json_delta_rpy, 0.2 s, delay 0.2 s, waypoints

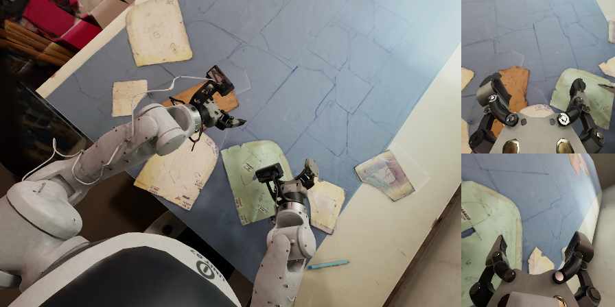R 454 -29 100, 78 44 -44, 62 -47 63, 120. L 454 224 184, 80 -16 -58, -19 -98 2, 120. Camera 216 22 882, 18 15 -97, 64 -77 0

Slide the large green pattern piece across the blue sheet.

{"right": {"position": {"x": -41.4, "y": 71.6, "z": -30.5}, "rotation": {"roll": -5.5, "pitch": 1.5, "yaw": 14.1}}}
